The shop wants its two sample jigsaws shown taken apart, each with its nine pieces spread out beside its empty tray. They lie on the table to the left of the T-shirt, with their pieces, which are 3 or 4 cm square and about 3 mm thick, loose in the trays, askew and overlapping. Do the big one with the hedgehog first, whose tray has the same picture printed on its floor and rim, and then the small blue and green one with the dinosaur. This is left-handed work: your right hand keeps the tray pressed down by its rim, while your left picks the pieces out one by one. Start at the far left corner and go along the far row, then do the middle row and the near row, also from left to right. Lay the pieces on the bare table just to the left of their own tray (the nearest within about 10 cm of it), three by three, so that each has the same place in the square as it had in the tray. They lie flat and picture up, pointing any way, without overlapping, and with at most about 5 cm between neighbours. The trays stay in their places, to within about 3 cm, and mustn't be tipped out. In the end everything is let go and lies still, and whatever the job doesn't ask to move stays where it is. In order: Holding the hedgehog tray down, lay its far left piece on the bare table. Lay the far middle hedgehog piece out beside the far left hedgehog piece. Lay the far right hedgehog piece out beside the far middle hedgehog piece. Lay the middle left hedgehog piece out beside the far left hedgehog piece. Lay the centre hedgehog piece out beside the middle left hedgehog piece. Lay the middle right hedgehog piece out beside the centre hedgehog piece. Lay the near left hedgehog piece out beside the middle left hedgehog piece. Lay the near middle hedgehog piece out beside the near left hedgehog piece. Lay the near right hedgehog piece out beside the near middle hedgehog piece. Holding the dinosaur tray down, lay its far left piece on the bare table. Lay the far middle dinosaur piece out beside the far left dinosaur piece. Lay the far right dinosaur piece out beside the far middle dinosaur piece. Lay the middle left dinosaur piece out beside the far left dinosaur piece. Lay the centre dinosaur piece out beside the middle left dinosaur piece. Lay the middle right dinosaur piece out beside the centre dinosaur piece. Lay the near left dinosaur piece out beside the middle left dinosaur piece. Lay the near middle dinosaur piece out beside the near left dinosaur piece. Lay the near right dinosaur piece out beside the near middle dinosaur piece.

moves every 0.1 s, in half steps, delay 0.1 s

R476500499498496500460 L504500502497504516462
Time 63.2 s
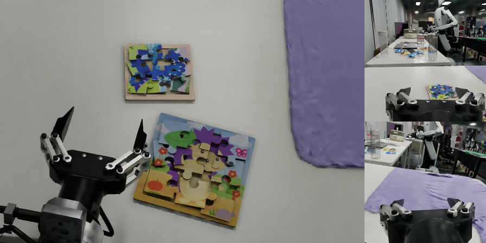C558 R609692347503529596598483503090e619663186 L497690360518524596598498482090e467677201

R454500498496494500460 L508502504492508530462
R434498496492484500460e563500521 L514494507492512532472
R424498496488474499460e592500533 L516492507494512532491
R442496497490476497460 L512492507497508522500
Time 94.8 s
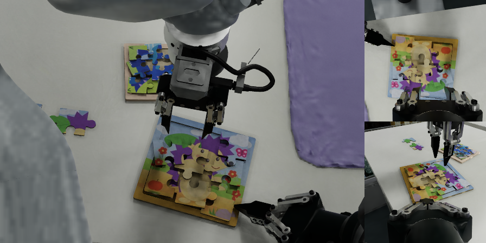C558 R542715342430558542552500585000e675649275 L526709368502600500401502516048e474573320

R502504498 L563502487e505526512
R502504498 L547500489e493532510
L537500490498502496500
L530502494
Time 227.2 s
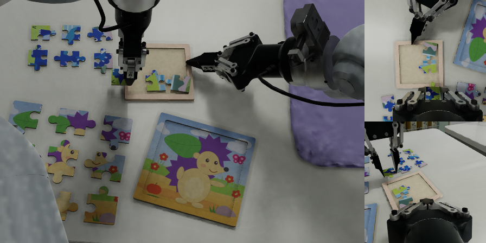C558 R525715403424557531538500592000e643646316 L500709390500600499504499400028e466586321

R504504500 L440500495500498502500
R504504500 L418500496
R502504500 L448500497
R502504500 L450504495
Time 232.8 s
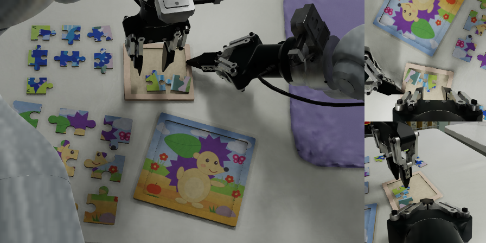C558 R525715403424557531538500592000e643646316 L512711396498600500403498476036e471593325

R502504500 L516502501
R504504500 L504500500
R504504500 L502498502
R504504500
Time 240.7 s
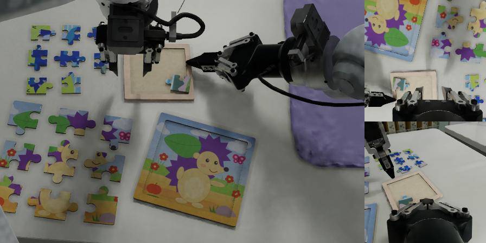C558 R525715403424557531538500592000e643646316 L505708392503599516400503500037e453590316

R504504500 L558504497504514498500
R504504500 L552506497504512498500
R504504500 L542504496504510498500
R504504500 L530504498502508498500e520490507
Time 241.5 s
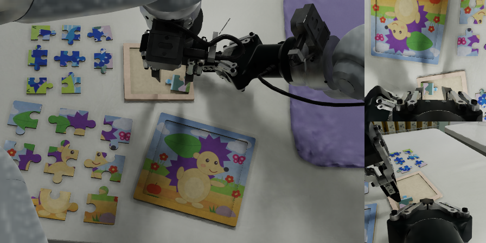C558 R525715403424557531538500592000e643646316 L521710391507598519401504513037e461589320

R504504500 L514508499500502500500
R504504500 L516508497
R502504500 L514506501502502500500e516494505
R502504500 L508502500e512492503
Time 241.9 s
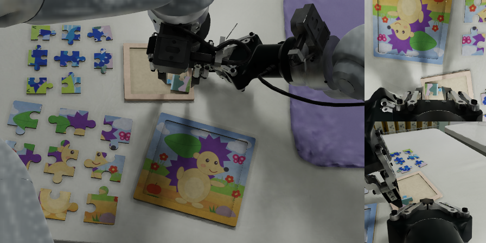C558 R525715403424557531538500592000e643646316 L523711391507598520401504515037e462589320

R504504500
R504504500
R504504500
R504504500
R504504500
R502504500
R502504500
R504504500 L500510500
R504504500 L498518500
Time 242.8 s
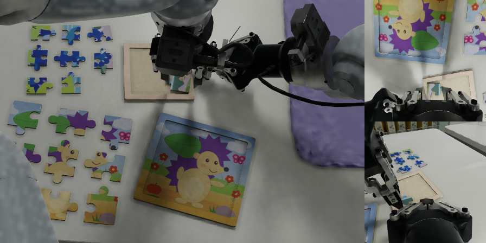C558 R525715403424557531538500592000e643646316 L524711391507598521401504515037e463588321

R504504500 L498520500
R504504500 L498516500
R502504500 L500510500
R502504500 L500508498
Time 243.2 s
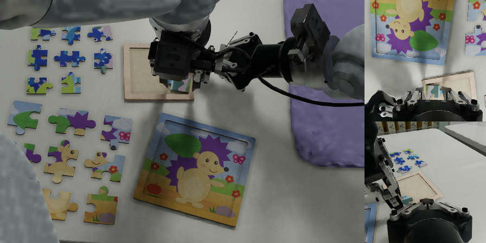C558 R525715403424557531538500592000e643646316 L524714391507598521401504515037e464590321

R504504500 L502506498498502500494
R504504500 L502504500498502500494
R502504500 L500504500500500500488
R504504500 L500502500500500500488
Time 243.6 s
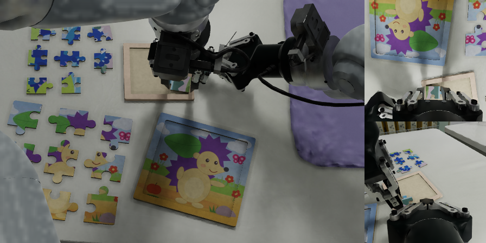C558 R525715403424557531538500592000e643646316 L524714392507598520401504515031e464590321

R504504500 L500502498500500500488e508492502
R502504500 L500502498500500500488e510490503
R502504500 L498496498500500502494
R504504500 L500492498500500500494
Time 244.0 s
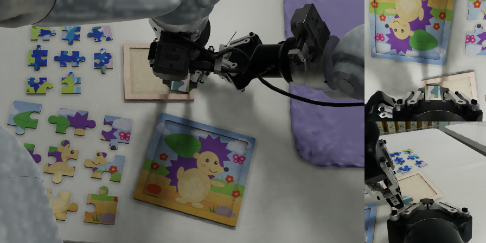C558 R525715403424557531538500592000e643646316 L524714392507598520401504515028e465589321

R504504500 L500482500500500500494
R504504500 L500474502500500500504
R502504500 L500478504
R502504500 L502488504
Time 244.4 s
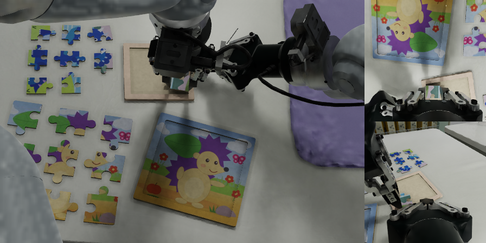C558 R525715403424557531538500592000e643646316 L523712391507598520401504515028e465587321

R504504500 L504494502
R504504500 L504494504
R504504500 L504494504
R504504500 L504494504
R502504500 L502496504
R502504500
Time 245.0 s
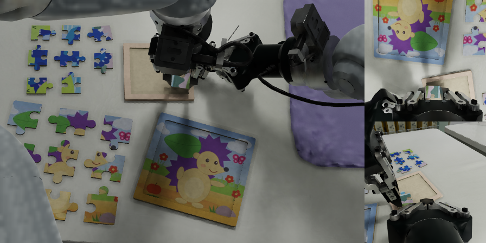C558 R525715403424557531538500592000e643646316 L524711391507598520401504515028e464587321

R504504500
R504504500
R504504500
R504504500
R502504500 L476494497500494500500
R502504500 L452486495500490502500
R504504500 L428490494500486504500
R504504500 L426496494498486504500
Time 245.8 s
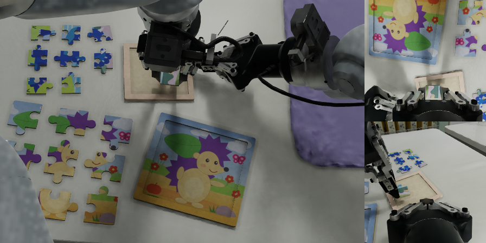C558 R525715403424557531538500592000e643646316 L517709391505598521401503510028e461585319

R504504500 L434502490498488504500
R504504500 L440504493500488504500
R502504500 L446508493500488502500
R502504500 L450510493498490502500
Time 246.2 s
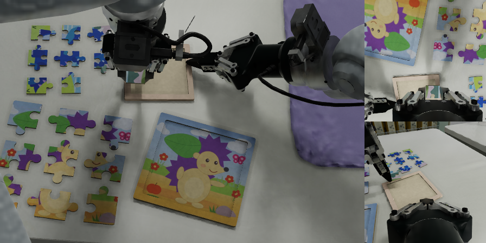C558 R525715403424557531538500592000e643646316 L505709390501598520400501501028e456584316

R504504500 L462508494498492502500
R504504500 L472510496
R504504500 L476512499500496502500
R502504500 L480514497
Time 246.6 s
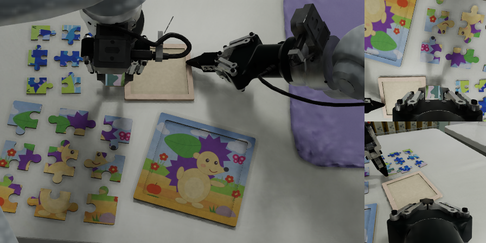C558 R525715403424557531538500592000e643646316 L498711390499598520400500497028e453584314

R504504500 L484514495
R504504500 L486512495500498500500
R502504500 L490514497e506496502
R502504500 L494518496e510498505
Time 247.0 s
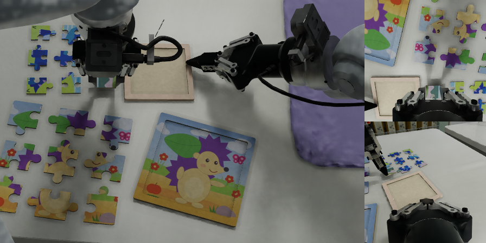C558 R525715403424557531538500592000e643646316 L495713390499598520400500495028e452585314

R504504500 L494516498
R504504500 L494508500500500500514
R502504500 L498506496500500500508
R502504500 L498504496500500500505
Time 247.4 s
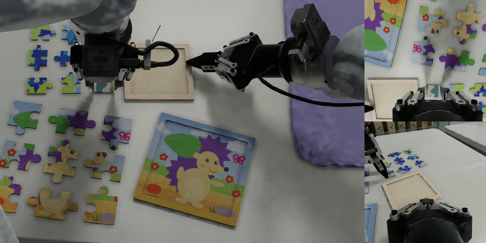C558 R525715403424557531538500592000e643646316 L494715390499598520400500495034e453585314

R504504500 L498504496
R504504500 L498504498
R504504500 L500504496
R504504500 L500502496
R504504500 L500502498
R504504500
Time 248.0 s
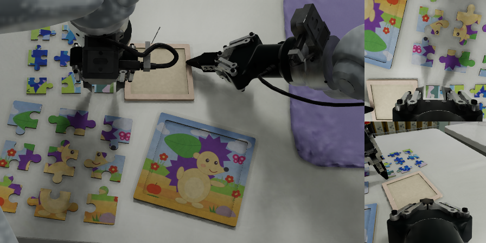C558 R525715403424557531538500592000e643646316 L494715389499598520400500495037e453585314

R502504500
R502504500
R504504500
R502500500 L498488500
R500496500 L498478500
R500488500 L492460500
R500480502 L486450497
R504462502 L464438492500500500540
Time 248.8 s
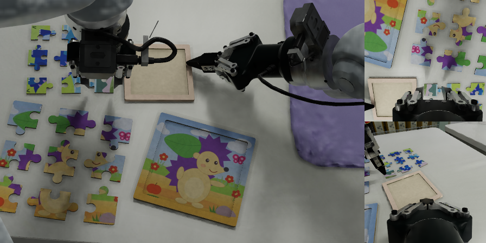C558 R525715403425558531538500592000e644646316 L493711389498598520400499495037e451582312

R506444502 L449430487500500500540
R526426493504500504540 L431432484502498500540
R543416482504500504540 L427436480502498500524
R541436484502500502540 L445458483500500500512
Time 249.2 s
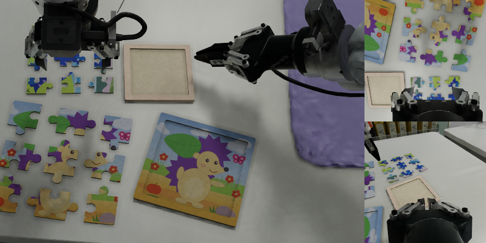C558 R530706401425558531538501592017e649643315 L482698386498598520400499495082e444576304

R519456489502498502540 L470476492e493476480
R511472491502498502540 L486488493e506476492
R512476497502500502538 L484490495
R508478498502500502523 L486490497
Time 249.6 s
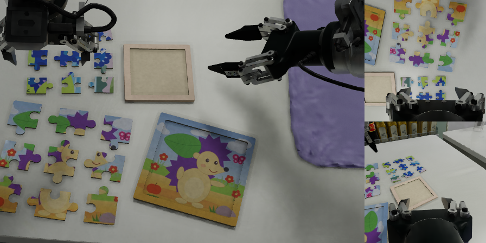C558 R535700398425558531538500592074e656639311 L475694384498598520400499495089e441571298

R506478498502500502510 L488490497
R508478498 L488490497e508482494
R508478498 L490492495e512478497
R506480500 L490492497
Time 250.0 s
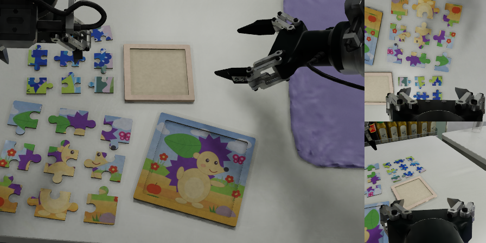C558 R538698397425558531538500592090e658638310 L473692383499598520400500495089e441570297

R500484502e504484504 L496496500
R498486504e502486506
R498488504
R498488504
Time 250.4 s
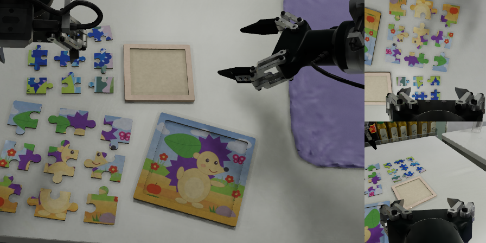C558 R538698397424558531538500592090e659636310 L472692383498598520400499495089e442568297

R496488504
R498490502
R498494502
R500496502
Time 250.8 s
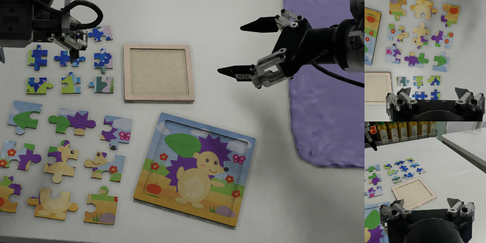C558 R538697397424557531538500592090e659636310 L472692383498598520400499495089e442568297

hold
hold
hold
hold
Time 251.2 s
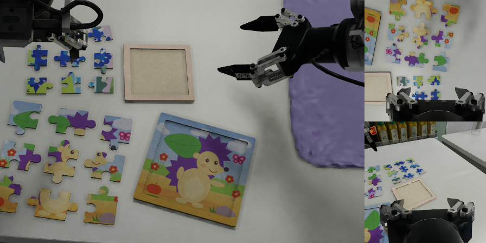C558 R538696397424557531538500592090e659636310 L472692383498598520400499495089e442568297

hold
hold
hold
hold
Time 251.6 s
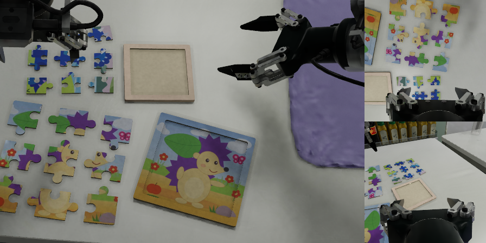C558 R538696397424557531538500592090e659636310 L472692383498598520400499495089e442568297

hold
hold
hold
hold
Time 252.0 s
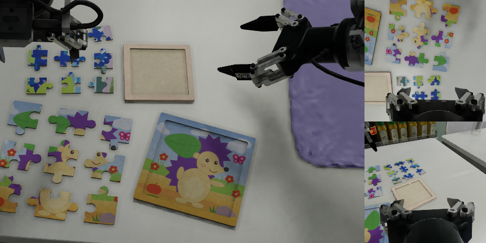C558 R538696397424557531538500592090e659636310 L472692383498598520400499495089e442568297

done
